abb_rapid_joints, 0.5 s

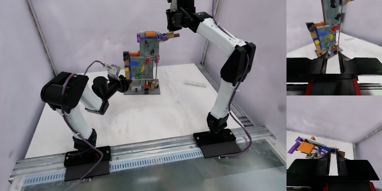R joints 24 90 106 -30 18 -5, 442 -169 425, 97 9 -23, 13 -98 16, 16. L joints -27 81 17 74 17 -3, 314 87 200, 71 -69 17, -70 -72 1, 36. Camera -472 137 727, 76 -14 -63, -17 -98 0
T_ROB_R: MoveAbsJ [24.4,89.9,105.8,-29.6,18.4,-5.1], vmax, fine, tool0;
T_ROB_R: g_MoveTo 15.8;
T_ROB_L: MoveAbsJ [-27.2,80.7,16.9,74.1,16.9,-3.4], vmax, fine, tool0;
T_ROB_L: g_MoveTo 35.5;

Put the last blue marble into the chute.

T_ROB_R: MoveAbsJ [23.7,90.4,105.1,-26.3,18.7,-5.0], vmax, fine, tool0;
T_ROB_R: g_MoveTo 0.0;
T_ROB_L: g_MoveTo 36.0;
